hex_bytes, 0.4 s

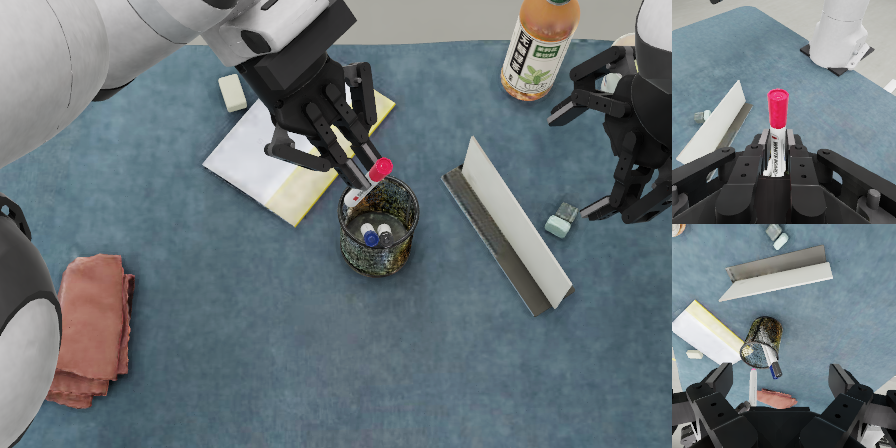R 218 742 368, -46 89 -2, 25 10 -96, 85. L 24 784 387, 56 66 -50, -67 0 -75, 14. Camera 1004, 0 92 38, 100 0 0

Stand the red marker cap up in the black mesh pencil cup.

8008008008008008000047F0791840806830813FFF
